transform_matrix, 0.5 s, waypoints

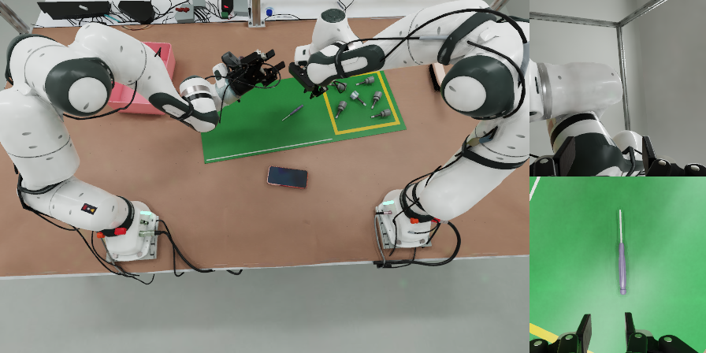R 473 -195 117, -2 3 -100, 81 59 0, 34. L 423 -47 365, 14 -83 54, -9 54 84, 64. Camera -174 26 1018, 31 -2 -95, -4 -100 1
right matrix: -0.592 0.806 -0.019 0.473 0.805 0.592 0.033 -0.195 0.038 0.004 -0.999 0.117; gripper: 0.034
left matrix: 0.987 -0.088 0.135 0.423 0.161 0.536 -0.829 -0.047 0.000 0.840 0.543 0.365; gripper: 0.064

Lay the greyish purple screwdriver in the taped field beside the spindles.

right matrix: -0.591 0.807 0.000 0.464 0.807 0.591 0.002 -0.156 0.002 0.001 -1.000 0.063
left matrix: 0.987 -0.089 0.135 0.423 0.161 0.536 -0.829 -0.047 0.001 0.840 0.543 0.365
